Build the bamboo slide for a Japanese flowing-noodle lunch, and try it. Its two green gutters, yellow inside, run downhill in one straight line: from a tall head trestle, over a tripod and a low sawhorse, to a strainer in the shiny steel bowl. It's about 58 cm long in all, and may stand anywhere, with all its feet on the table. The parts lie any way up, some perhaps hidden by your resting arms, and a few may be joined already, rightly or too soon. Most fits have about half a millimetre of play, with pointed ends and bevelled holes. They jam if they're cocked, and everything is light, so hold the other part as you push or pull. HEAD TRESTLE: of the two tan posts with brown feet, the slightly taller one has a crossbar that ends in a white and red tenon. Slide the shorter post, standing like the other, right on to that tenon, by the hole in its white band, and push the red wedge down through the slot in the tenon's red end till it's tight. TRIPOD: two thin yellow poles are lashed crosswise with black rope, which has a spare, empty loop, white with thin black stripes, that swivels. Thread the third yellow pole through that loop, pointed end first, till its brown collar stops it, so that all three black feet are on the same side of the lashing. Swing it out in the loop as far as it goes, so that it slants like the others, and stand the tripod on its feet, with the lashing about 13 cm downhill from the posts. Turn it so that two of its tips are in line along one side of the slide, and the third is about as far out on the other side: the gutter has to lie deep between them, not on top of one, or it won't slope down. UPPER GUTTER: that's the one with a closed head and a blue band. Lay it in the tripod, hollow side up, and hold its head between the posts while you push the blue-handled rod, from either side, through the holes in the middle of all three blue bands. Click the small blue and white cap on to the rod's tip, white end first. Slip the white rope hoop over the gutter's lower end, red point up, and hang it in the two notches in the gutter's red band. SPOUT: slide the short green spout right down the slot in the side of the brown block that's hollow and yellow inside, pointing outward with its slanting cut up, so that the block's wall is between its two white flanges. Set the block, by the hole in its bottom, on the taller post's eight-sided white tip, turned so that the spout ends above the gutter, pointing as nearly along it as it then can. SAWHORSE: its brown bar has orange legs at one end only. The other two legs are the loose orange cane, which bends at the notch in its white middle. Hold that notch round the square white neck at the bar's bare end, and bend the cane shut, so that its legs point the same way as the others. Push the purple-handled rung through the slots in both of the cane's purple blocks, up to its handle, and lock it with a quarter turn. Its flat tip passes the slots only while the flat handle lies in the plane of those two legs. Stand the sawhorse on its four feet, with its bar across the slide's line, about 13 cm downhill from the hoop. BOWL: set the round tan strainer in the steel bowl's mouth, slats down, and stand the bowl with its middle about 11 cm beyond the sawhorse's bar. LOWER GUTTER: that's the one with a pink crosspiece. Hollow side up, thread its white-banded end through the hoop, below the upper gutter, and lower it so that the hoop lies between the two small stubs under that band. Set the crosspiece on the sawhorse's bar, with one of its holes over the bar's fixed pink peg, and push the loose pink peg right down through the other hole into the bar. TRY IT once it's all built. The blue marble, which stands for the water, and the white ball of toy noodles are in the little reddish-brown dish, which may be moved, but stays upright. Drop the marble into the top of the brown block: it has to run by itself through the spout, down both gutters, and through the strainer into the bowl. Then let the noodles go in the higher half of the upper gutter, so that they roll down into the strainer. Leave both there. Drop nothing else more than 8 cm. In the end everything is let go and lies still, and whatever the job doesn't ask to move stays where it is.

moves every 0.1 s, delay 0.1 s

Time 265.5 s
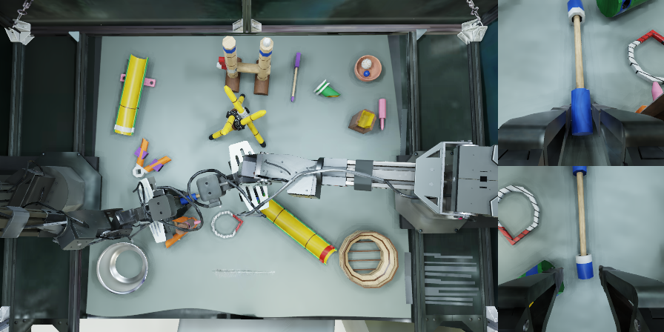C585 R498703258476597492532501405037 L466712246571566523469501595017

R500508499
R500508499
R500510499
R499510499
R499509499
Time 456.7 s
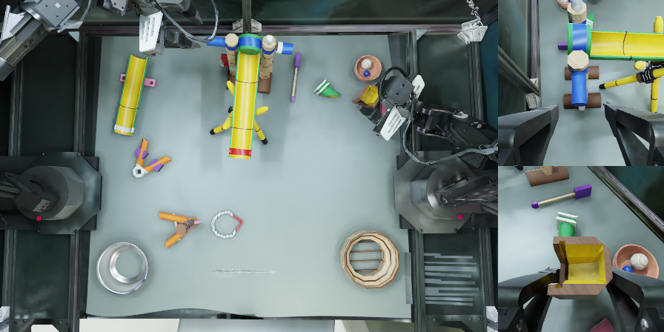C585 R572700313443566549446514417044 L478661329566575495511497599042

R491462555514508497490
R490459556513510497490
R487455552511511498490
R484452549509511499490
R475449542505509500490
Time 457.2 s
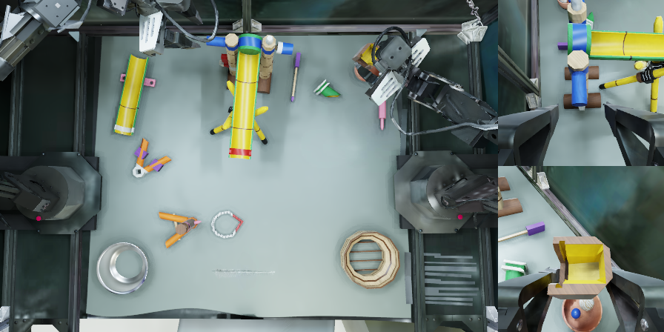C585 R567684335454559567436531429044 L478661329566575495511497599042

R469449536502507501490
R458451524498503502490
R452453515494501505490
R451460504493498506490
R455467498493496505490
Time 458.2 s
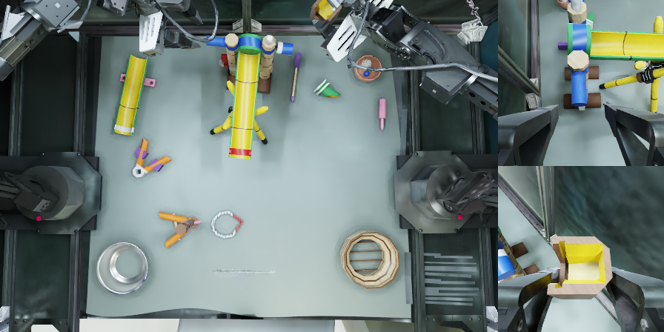C585 R535661341451567556436516425044 L478661329566575495511497599042

R472478492498495503490
R473479490497495503490
R470477488497494504490
R466476484496493504490
R473479487498494504490
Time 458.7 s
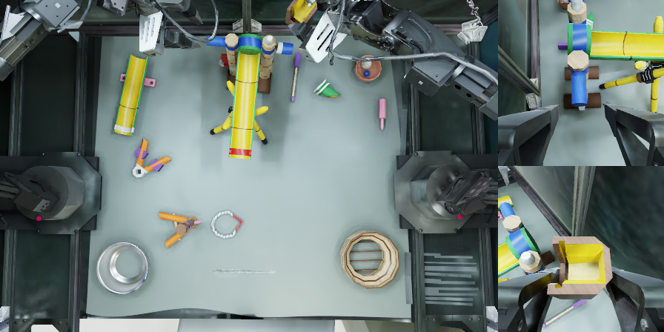C585 R522656335444569545443507418044 L478661329566575495511497599042

R479480489499495503490
R482481491499495503490
R482482490499495503490
R484482491500496503490
R487484493500497503490
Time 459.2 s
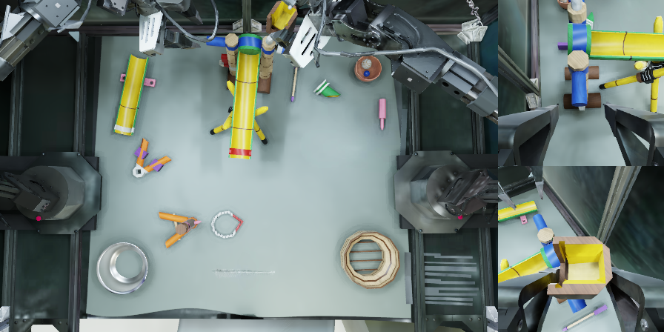C585 R515654330441571538447502415044 L478661329566575495511497599042

R490483495501497503490
R494485498501498502490
R495487499502498502490
R495491498502498502490
R495492498502498503490
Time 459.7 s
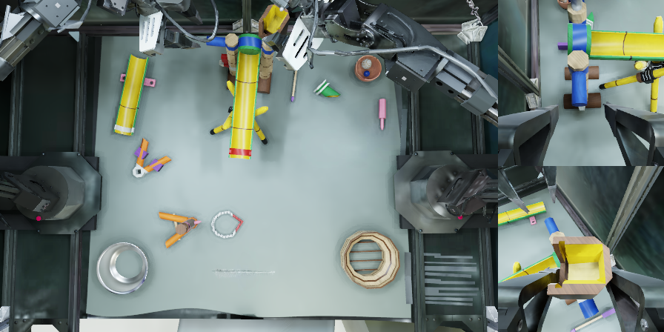C585 R512654329440571535449500414044 L478661329566575495511497599042

R496493498503498503490
R498494499502499502490
R500494499
R500493499
R501492500
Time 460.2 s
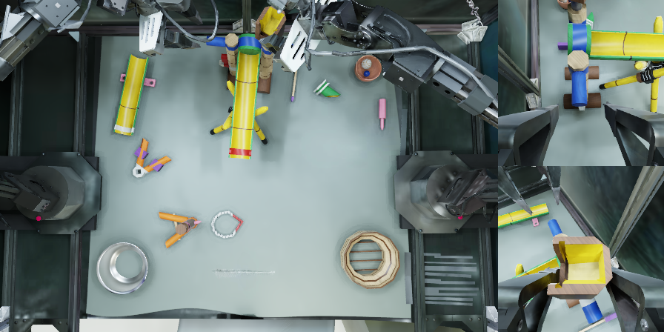C585 R511655329438570535450499413044 L478661329566575495511497599042

R501491500
R501492500
R501492500
R501492499
R501491500
R501491500
R501491500
R501492500
R501492499
R501490500503499501490
R502488500503499501490
R502486500504499502490
R502485499504499502490
R502485499504500502490
R502487499503500502490
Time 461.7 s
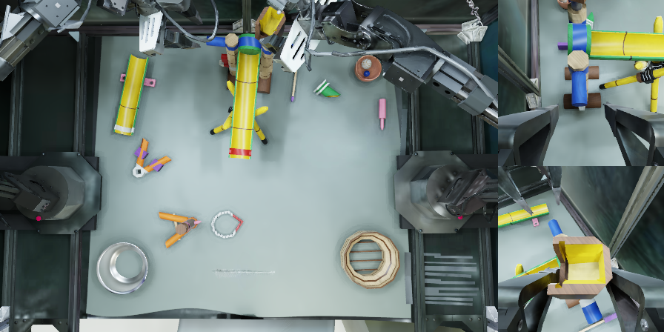C585 R511654329438570536451501413044 L478661329566575495511497599042

R501490499
R501491499501500502490
R501493499
R501495499500500501490
R502495500
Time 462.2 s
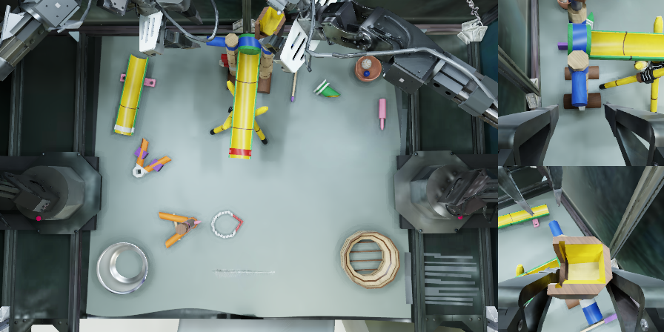C585 R511654328438570535451500413044 L478661329566575495511497599042

R502494500
R502494501
R502494501
R502494501
R502494501
R501493502
R501493502
R502494501
R502493501
R502494501
R502494501
R502494501
R502494501
R502494501
R502495501
R501496501
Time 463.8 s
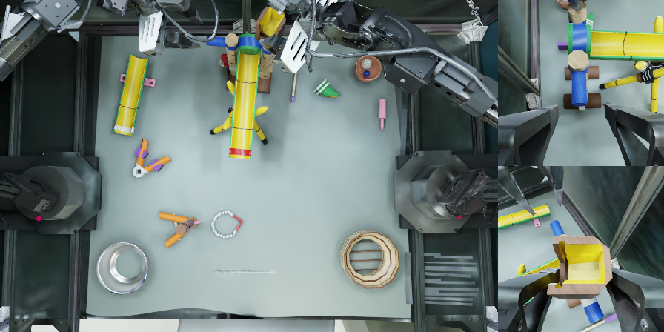C585 R511653328437569535451500413044 L478661329566575495511497599042

R500497501
R500498501
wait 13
R500501501
R500505501
R500508500
R500511500
R501514499
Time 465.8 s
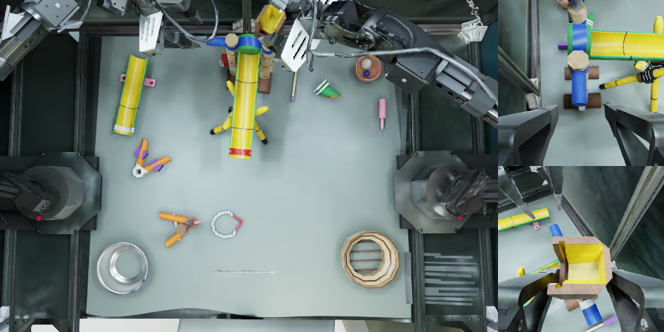C585 R510653329436568537451501413044 L478661329566575495511497599042

R501516498
R501515498
R501512498
R501512498
R501511498
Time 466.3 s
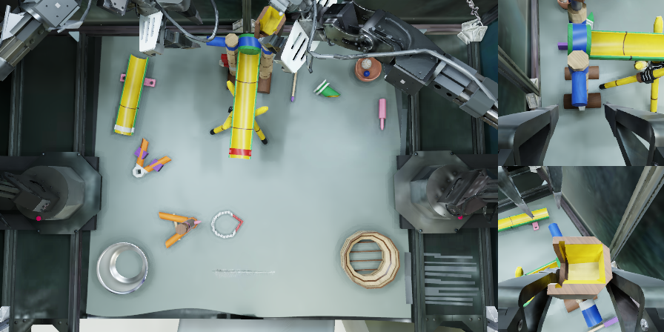C585 R511654329436568537451501413044 L478661329566575495511497599042

R501511498
R501512498498500497490
R501511497498499498490
R501511498
R500511498
R501511498
R501511498
R501511499
R501511499
R501512498
R501511498
R501510498
R501511498
R501512498
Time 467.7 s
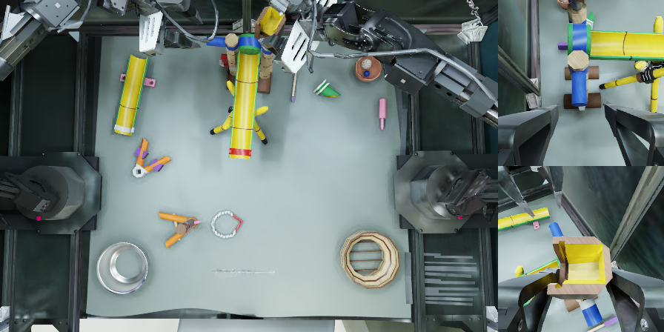C585 R511654329436568536451500413044 L478661329566575495511497599042

R501510499
R500507499
R500504500
R500502499
hold
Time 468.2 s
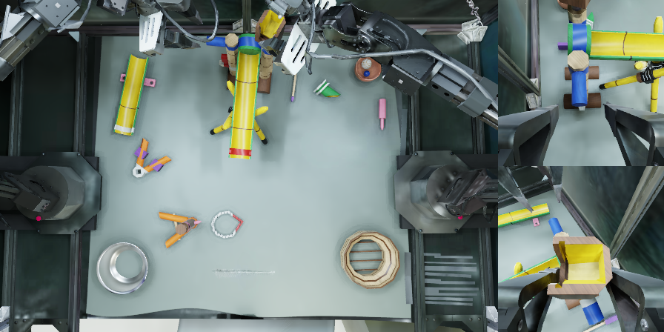C585 R511657328437569535451500413044 L478661329566575495511497599042

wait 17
R499503500
R500505501
R500506501
R500507500
R500507500
R500506500
R500507501
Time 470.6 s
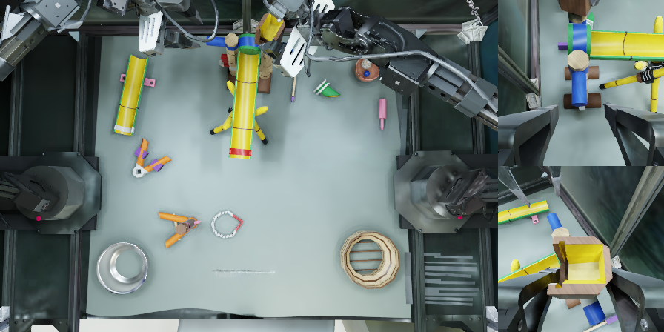C585 R511660328437569535451500413044 L478661329566575495511497599042

R500507501
R500508501
R500508500
R500504500
R501504499
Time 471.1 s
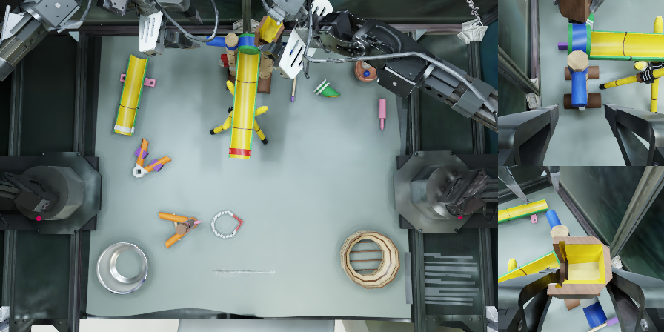C585 R511661329436569536451500413044 L478661329566575495511497599042

R501505499
R501505499
R501505499
R501505500
R501505499
R501505499
R501504499
R501505500
R501505499
R501505499
R501505499
R501504499
R500503499
R500502500
R500499501500500501516
R499495501500500502516
R499496500500500502514
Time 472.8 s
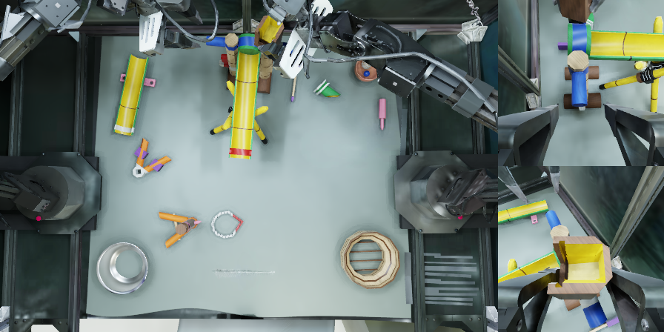C585 R510661328436568535451499413056 L478661329566575495511497599042

R499497501
R500497502
R500497502
R500496502
R500497501
R500497501
R500497501
R500497501
R500497501
R500498501
R500498501
hold
R500498501
R500498501
R507491496
R514485492
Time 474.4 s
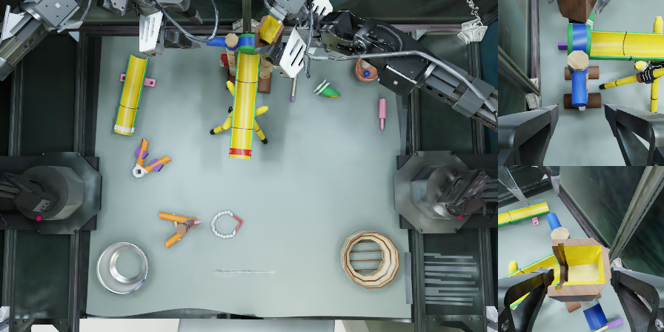C585 R511661328435568535451499413058 L478661329566575495511497599042

R521481489500500499500
R524483489500501498500
R528500488499501495500
R530515489497501494500
R527521491497501494500
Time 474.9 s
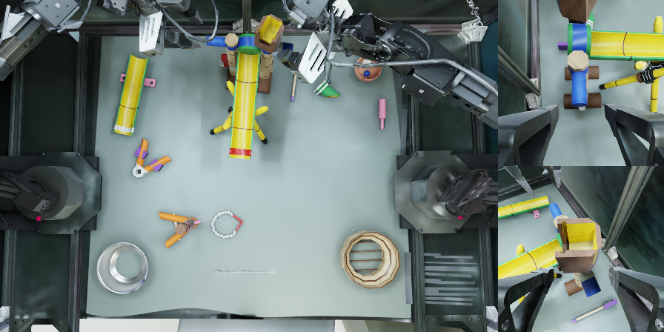C585 R521659324439571534451500413058 L478661329566575495511497599042

R527524492497502494494
R527527491497502493494
R528530491496501492500
R520522494497501494500
R521522494497501494500
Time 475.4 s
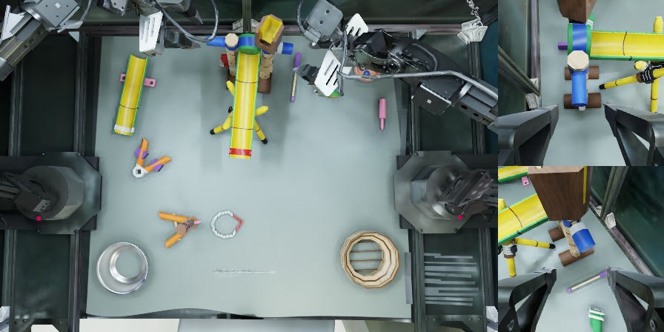C585 R532670321447579532449500414053 L478661329566575495511497599042

R524526492497501493500
R528530491496501492500
R521521494498501495500
R521521494498501495500
R524526492497501494500
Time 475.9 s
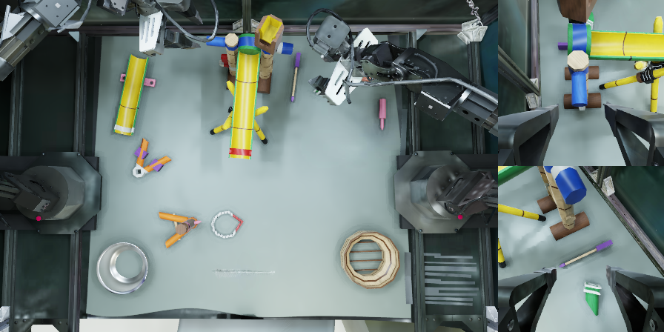C585 R541681317455584529447501415053 L478661329566575495511497599042

R528530492496501492500
R521522494497501494500
R519522494498501494500
R519524494498500494500
R520525494497501494500
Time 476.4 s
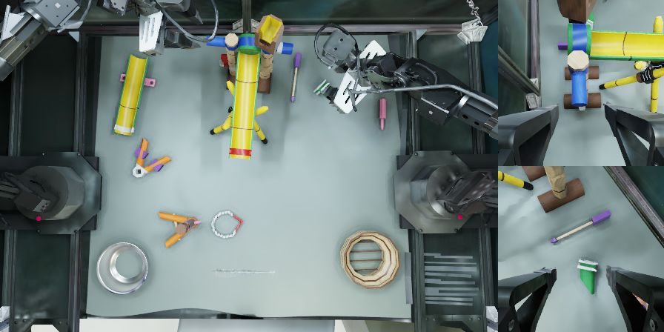C585 R551691315463589526446502416053 L478661329566575495511497599042

R518523495497501495500
R513518496497501496500
R509517497498500497500
R505516498498500497500
R503515499
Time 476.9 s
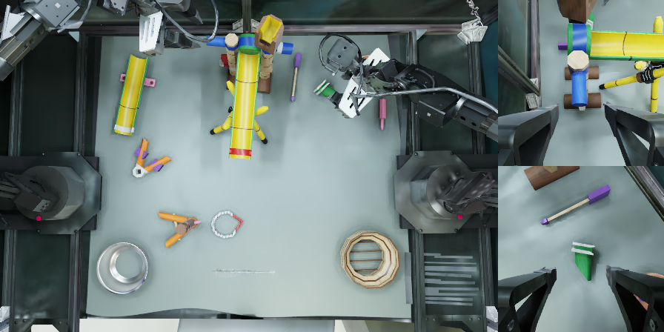C585 R555697314467591524445502416053 L478661329566575495511497599042

R503514499
R503514499
R504513499
R503513499499500498500
R503511498
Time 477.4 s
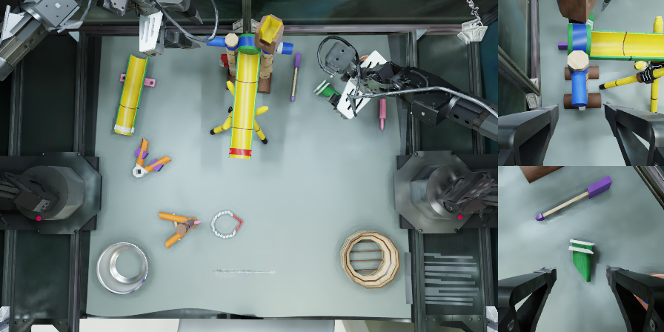C585 R556701314468592524445503416053 L478661329566575495511497599042

R503508498
R502506498
R502505498
R502505498
R502505498
R502504498
R502504498
R501504498
R502504498
R502504498
R502504498
R501504498
R502504498
R502504498
R502504498
R500510500
R498516501
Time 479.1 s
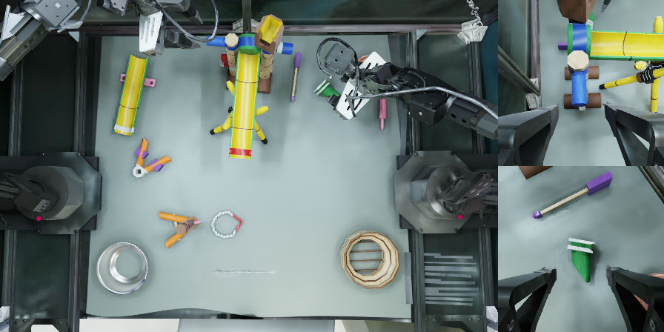C585 R556703314469592524445503416053 L478661329566575495511497599042

R498514501
R498513501
R497513501
R497512501
R497511500
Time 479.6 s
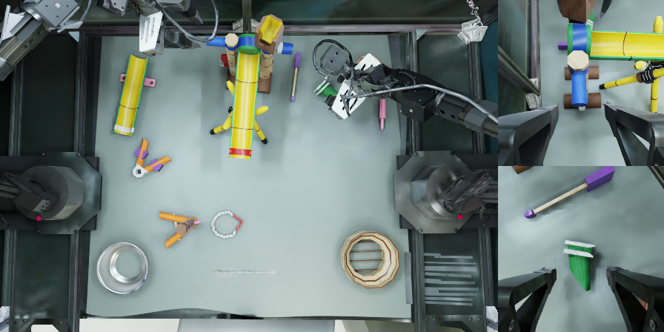C585 R555708315469592524445503417053 L478661329566575495511497599042

R497510500
R496508500
R496508500
R496508500
R496505500
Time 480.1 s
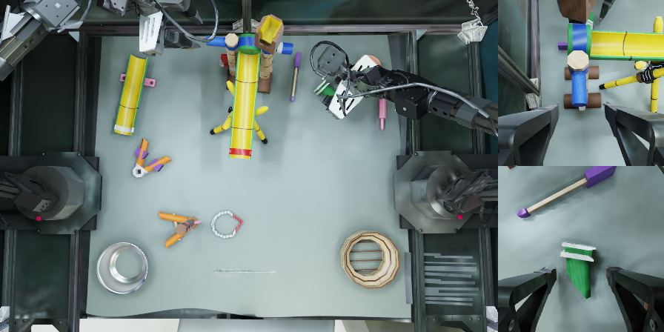C585 R555712316470592523444503417053 L478661329566575495511497599042

R496503499
R497501499
R497500499
R497500499
R497500499
R497500499
R497500499
R497500499
R497500499
R497500499
R498500499
R497499500
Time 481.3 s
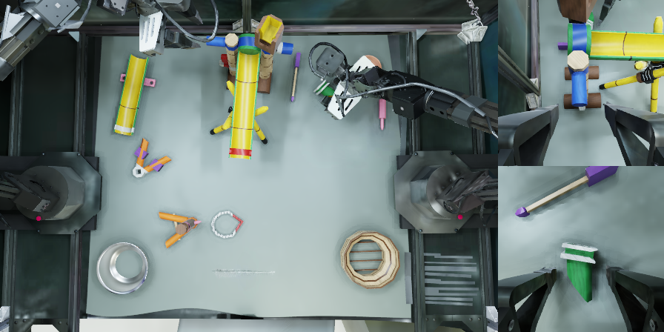C585 R554713316470592523445503417053 L478661329566575495511497599042

R498499501
hold
hold
R498499501
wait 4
R499499500500500500460
R500500500500500500460
R500500501500501500460
R500500500500501500475
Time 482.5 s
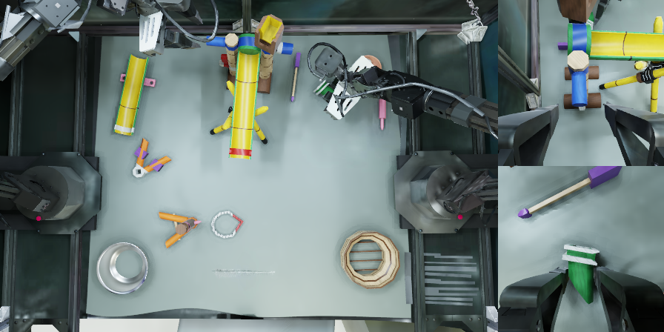C585 R554713316470592523445503416025 L478661329566575495511497599042

R500499500500500500475
R500499500500500500475
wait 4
R500488500
R499476501
R494459505
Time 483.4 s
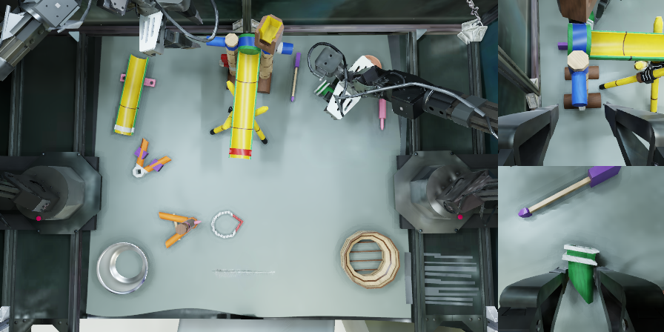C585 R554710315470593522445502417025 L478661329566575495511497599042

R491450508
R490441510
R490436509501499501490
R491433507501500503490
R491432505501501503490
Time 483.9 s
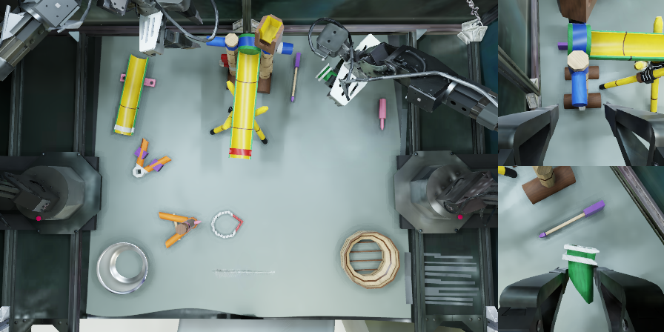C585 R550684319469593522445502416025 L478661329566575495511497599042

R488432504502502506490
R485433502504503509490
R477436500504504514490
R470438500505504517490
R465443499504505520490
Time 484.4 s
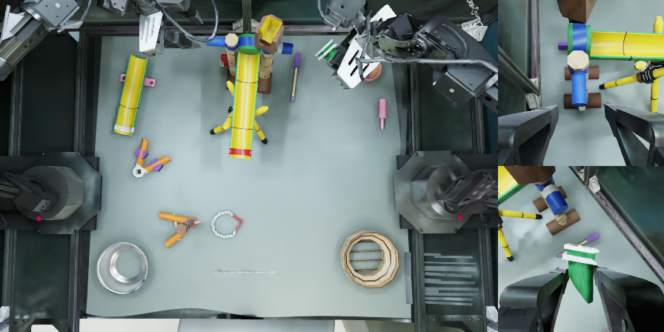C585 R541658320456586528440496420025 L478661329566575495511497599042

R462447498504505522490
R461451498503505523490
R462453499503505523490
R464455499502505523490
R465456498502505524490
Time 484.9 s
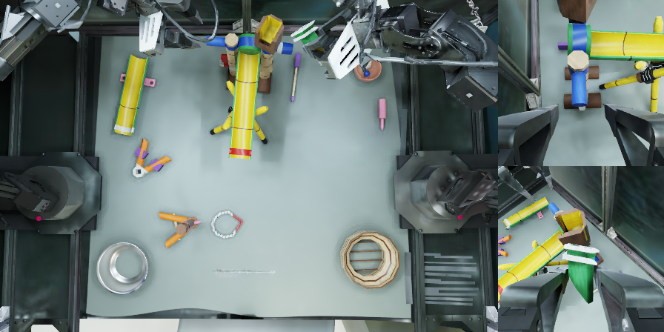C585 R526643319436570533438480424025 L478661329566575495511497599042

R468456497501505524490
R470456497500505524490
R472456497499505524490
R474456498499506524490
R476458498498506523490
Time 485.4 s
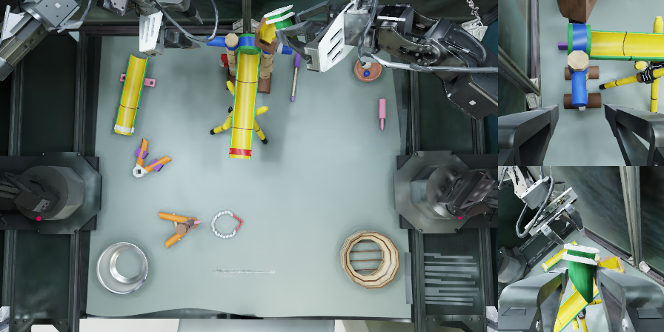C585 R513627317420546538442458430025 L478661329566575495511497599042

R479459498498505523490
R481461499498505523490
R484462500497506523490
R485465501495506522490
R487468501495506521490
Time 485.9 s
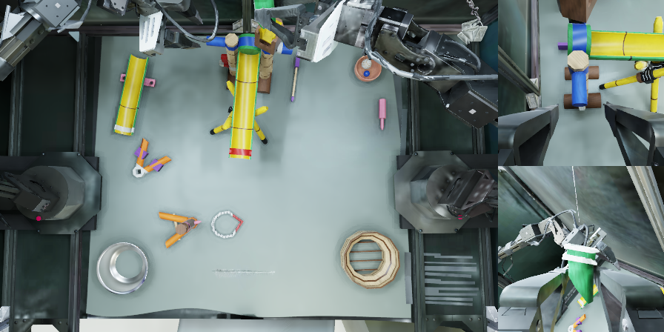C585 R504612316412520543455437437025 L478661329566575495511497599042

R490469502495506521490
R492470503495506521490
R494473503495506521490
R496475505494507521490
R499480506494507520490
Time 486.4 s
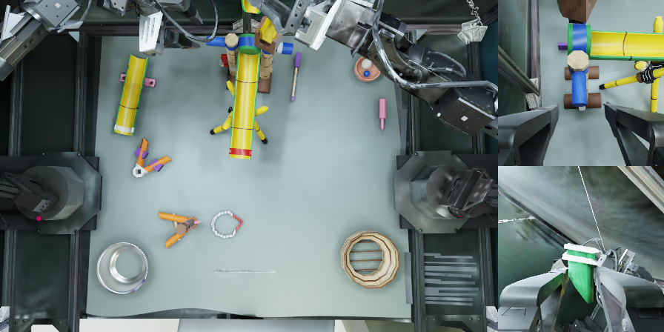C585 R500600317414497551473419448025 L478661329566575495511497599042

R500484506494507520490
R502490507494507519490
R503495507494508518490
R505503508494508517490
R506509510493509518490
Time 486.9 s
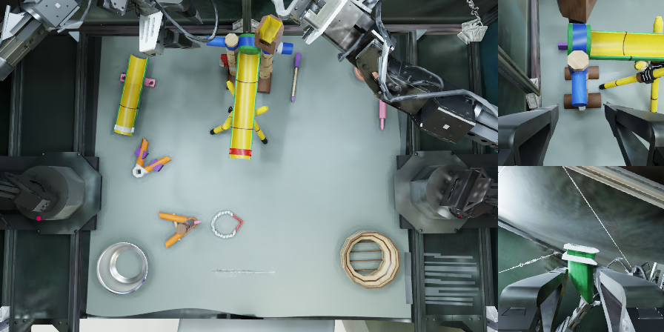C585 R501593320424478561495408461025 L478661329566575495511497599042

R507524510494509516490
R507535510495509515490
R505528507498506509490
R504531502500504504490
R504535500501503503490
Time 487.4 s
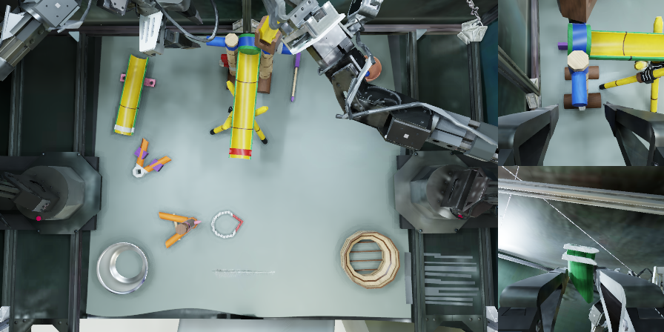C585 R503603324436469571511406469025 L478661329566575495511497599042

R503542499501503502490
R502544496502500501490
R503543494503499500490
R503542492503498500490
R502530494503499499490
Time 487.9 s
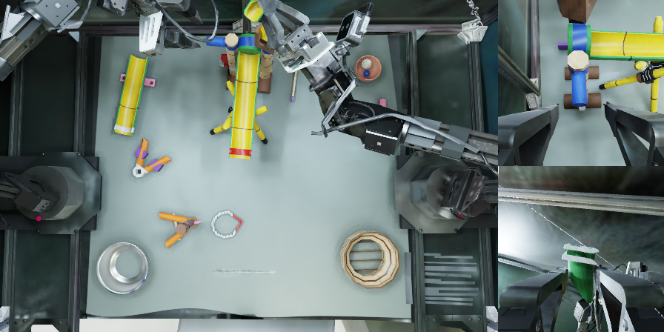C585 R505621323439466571516406469025 L478661329566575495511497599042

R502526492503498499490
R503526491502497498490
R503526491502497498490
R503522492502497499490
R502518493
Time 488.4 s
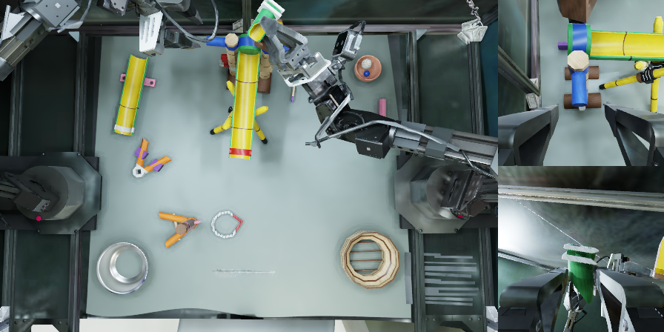C585 R505630321436465569517407468025 L478661329566575495511497599042

R502513495
R502511496
R501511496
R501511497
R501511497
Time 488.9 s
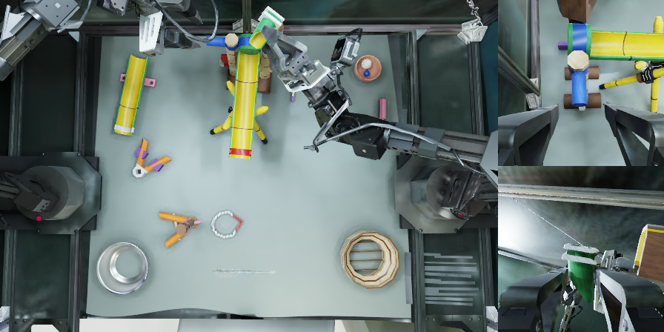C585 R506634320436464568518407468025 L478661329566575495511497599042

R501512496501498498490
R501510497
R502507497
R502505499
R502504500
